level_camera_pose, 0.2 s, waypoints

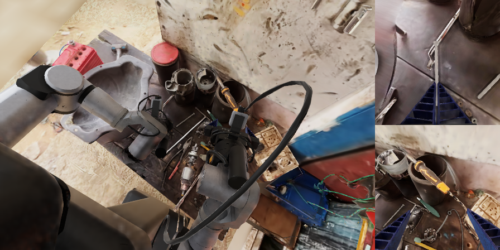R 148 576 209, 23 58 78, 96 0 -28, 103. L -133 758 300, -1 80 59, 100 6 -6, 5. Camera 778, -1 94 34, 100 1 0
R537644302523558578596500472103 L467689325499580559600506494005

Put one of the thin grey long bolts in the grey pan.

L470678323494577563600509498000
